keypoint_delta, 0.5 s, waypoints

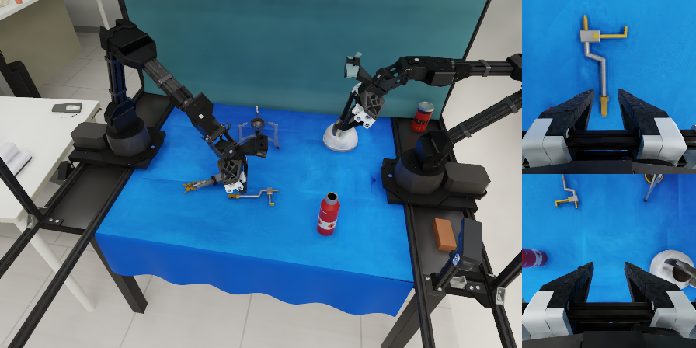R 229 568 787, -56 82 11, 17 -1 98, 42. L -54 733 697, 33 94 -1, -1 0 -100, 31. Camera 792, -1 70 71, 100 1 0

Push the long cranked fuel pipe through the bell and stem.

R494502502501502494503503503 L501499500499501504499501495
